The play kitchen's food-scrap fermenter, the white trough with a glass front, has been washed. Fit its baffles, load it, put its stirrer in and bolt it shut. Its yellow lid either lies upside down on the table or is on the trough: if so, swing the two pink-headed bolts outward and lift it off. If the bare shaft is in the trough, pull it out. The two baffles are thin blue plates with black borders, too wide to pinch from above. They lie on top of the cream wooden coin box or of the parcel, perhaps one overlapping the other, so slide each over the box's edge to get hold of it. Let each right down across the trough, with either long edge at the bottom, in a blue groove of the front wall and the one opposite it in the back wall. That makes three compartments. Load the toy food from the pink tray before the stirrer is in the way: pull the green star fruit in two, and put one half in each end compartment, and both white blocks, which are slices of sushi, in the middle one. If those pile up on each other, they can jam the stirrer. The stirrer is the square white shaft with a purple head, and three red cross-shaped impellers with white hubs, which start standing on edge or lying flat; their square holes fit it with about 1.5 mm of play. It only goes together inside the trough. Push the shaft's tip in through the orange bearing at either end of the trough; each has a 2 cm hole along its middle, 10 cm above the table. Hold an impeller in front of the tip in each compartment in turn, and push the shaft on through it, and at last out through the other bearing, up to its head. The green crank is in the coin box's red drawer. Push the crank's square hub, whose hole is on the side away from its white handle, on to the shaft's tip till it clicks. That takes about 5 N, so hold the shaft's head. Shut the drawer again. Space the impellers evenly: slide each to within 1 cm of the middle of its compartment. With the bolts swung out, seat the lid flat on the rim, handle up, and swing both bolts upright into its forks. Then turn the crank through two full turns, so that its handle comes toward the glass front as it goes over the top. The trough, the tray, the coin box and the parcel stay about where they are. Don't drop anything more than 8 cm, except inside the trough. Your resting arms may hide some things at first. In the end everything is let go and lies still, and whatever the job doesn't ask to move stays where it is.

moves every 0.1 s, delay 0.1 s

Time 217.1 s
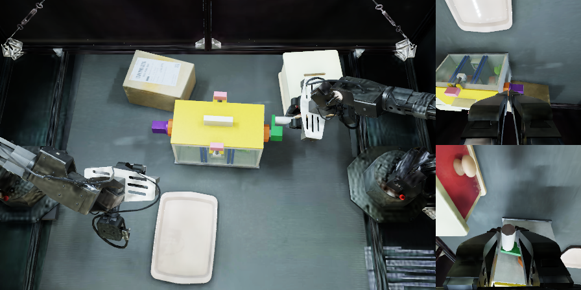C568 R542745363467594511506490599018 L456721324524586546597484480000

R494478493502499503500
R494484493
R495489495
R495492497
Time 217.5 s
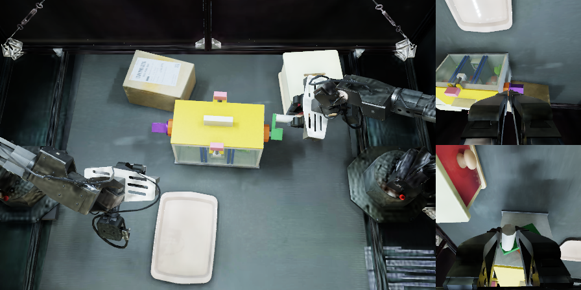C568 R542740361466593513507489599018 L456721324524586546597484480000

R495493498500499502519
R495494498500499502519
R495493500500500502512
R495493501
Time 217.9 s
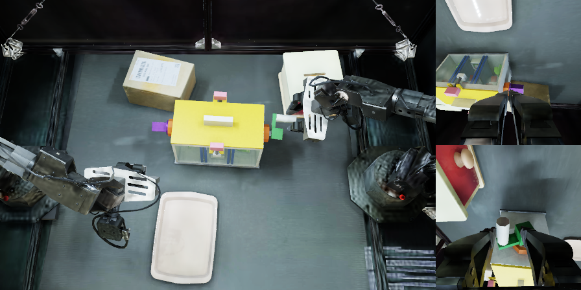C568 R542740360466593512507490599035 L456721324524586546597484480000

R502477499
R509463497
R512454497
R511453499
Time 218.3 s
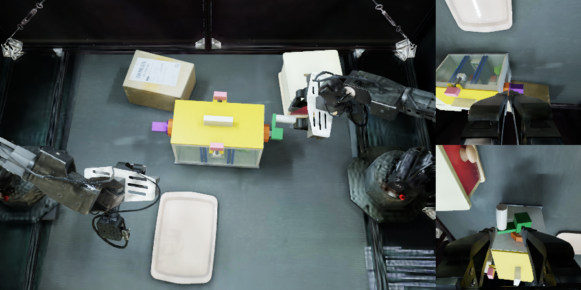C568 R543731359464593511505490599036 L456721324524586546597484480000

R507469502
R504486503
R502497503
R501499504
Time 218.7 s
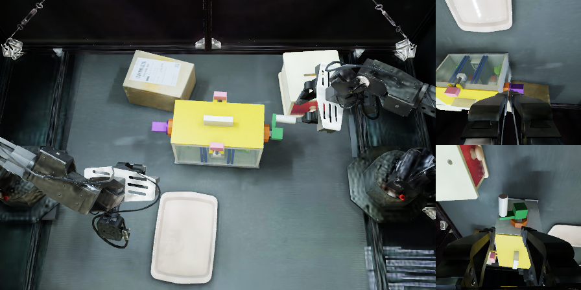C568 R545722358464593511505490599036 L456721324524586546597484480000

R501499504
R500500503
hold
hold
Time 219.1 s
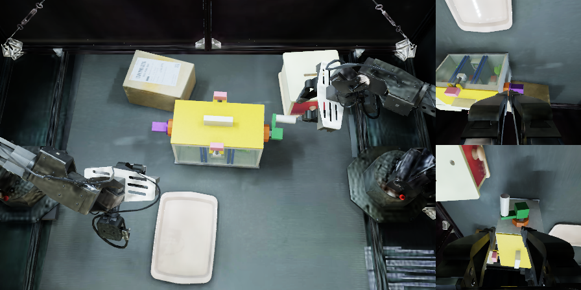C568 R545722359464593512506490599036 L456721324524586546597484480000

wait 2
L500500500500500500540
L500501500500500501540
L500500500500500500529
L500500500500500500509
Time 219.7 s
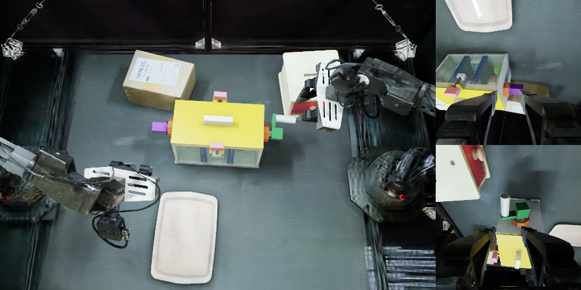C568 R545722359464593512506490599036 L456721324524586546597484480034

hold
hold
hold
hold
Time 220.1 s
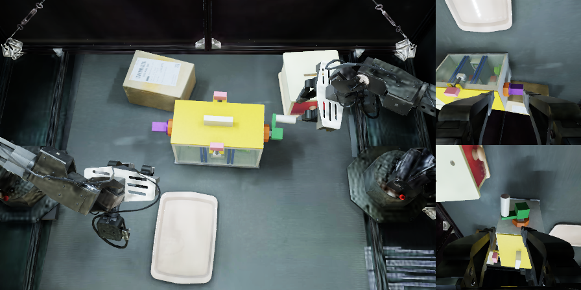C568 R545722359464593512506490599036 L456721324524586546597484480039

hold
hold
hold
hold
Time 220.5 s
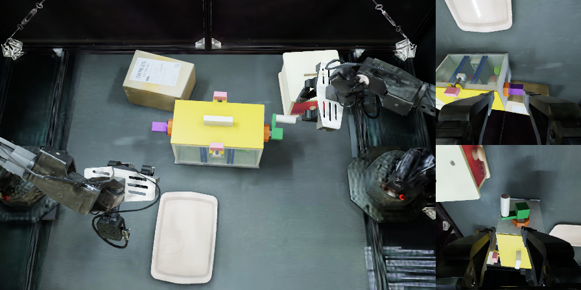C568 R545722359464593512506490599036 L456721324524586546597484480039

hold
hold
hold
hold
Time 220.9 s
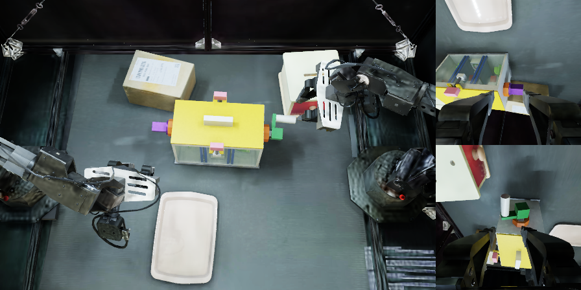C568 R545722359464593512506490599036 L456721324524586546597484480039

done
